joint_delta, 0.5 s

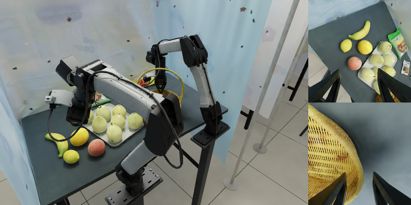R joints -3 120 98 -73 -3 -52, 383 -240 83, -8 5 -100, 75 -65 -9, 45. L joints 17 58 70 -69 0 -39, 231 299 260, 52 15 -84, 73 -58 35, 65. Camera -384 459 719, 62 -53 -58, -65 -76 -1

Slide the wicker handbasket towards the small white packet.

R501498462549501501501 L500500500500500500499
